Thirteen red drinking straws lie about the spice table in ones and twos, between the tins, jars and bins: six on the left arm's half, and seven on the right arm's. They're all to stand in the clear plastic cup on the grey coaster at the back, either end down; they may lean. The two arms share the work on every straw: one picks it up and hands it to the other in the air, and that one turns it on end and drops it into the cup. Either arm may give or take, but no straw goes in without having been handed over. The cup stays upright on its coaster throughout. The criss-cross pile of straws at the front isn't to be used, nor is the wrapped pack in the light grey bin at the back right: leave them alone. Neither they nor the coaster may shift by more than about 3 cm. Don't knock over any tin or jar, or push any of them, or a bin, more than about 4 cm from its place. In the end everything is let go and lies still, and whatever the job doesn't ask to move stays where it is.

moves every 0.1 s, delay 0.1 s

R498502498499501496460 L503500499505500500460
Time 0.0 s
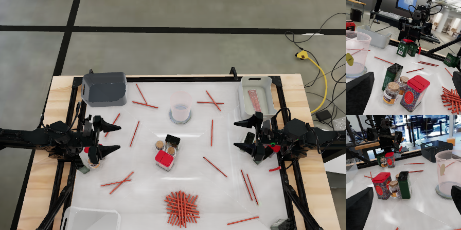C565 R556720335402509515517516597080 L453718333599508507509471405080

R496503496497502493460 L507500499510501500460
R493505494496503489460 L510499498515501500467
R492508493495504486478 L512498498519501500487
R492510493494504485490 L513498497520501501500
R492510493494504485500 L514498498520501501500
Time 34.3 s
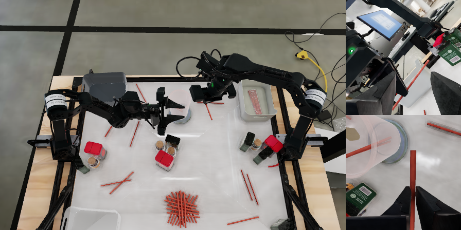C565 R533729371470595496593530522004 L512717356600497494499579439034

R489479477498506509497 L501499481517498501500
R491484483499505507497 L501499485513498501500
R491485483498505507497 L503498484513499501500
R489482480498506509497 L505498482516499501500
R491485484499505507497 L504498485513499501500
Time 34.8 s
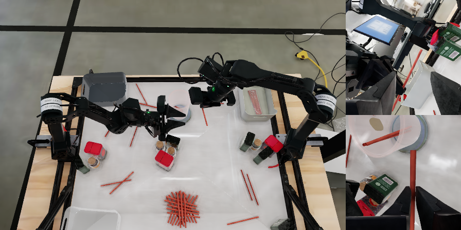C565 R527720361457590497589543512004 L513717346600500495498593463034

R493486486498505508497 L507492488513498501500
R492484484498506510497 L511487486517498501500
R487482483498507512497 L516484486521499501500
R485483486498508512497 L517485491521498501500
R487486492498505508497 L515488497514498501500
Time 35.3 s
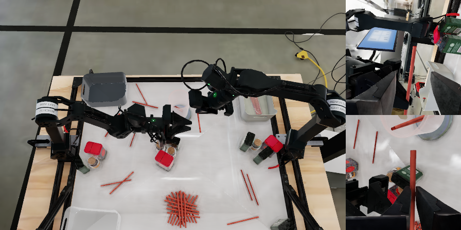C565 R521713353443582500582557502004 L519711341600503497497600492034

R489488496499504506497 L513490499508499501500
R494492499500502503497 L507496500
R498497499 L502498500
R500498500
R500498501
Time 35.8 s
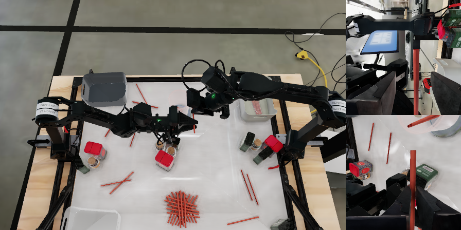C565 R518711352439579502579561498004 L522709340600504499496600500034

hold
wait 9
L500500500500500499466
L500500500500500500466
L501501500500500500479
L501499500500500500494
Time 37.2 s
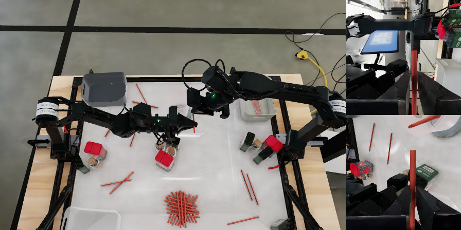C565 R518710352439579502579561498004 L522709340600504499496600500006

L500500500500500500495
L500499501500500500495
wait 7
R504497499500500500523
R507493499500500500523
R514495494500500498517 L498500501497500499495
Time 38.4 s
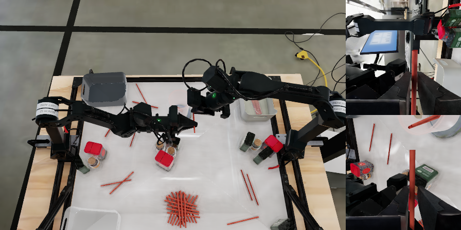C565 R520709352439579502579561498023 L522709340600504498496600499006

R519498489500499496500 L495500503494500499495
R523503483500498495500 L493499506491501500495
R524506480501498494500 L492499509488501500495
R524509479501498493500 L492500510487501499495
R523510478501498492500 L492500511487501499495
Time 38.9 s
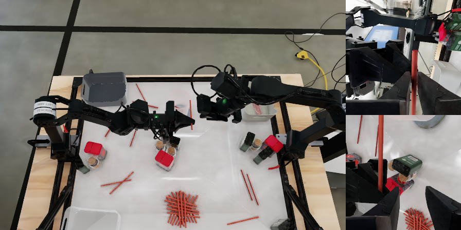C565 R530710344446584501584554501025 L519708344600502498497599483006

R521511478501498493500 L493501511487502499495
R521512477501499493500 L494501512487502500495
R521513477500499493500 L494502511487501500495
R520514477500498493500 L495502512487501499495
R519515477501498493500 L495502512487501499495
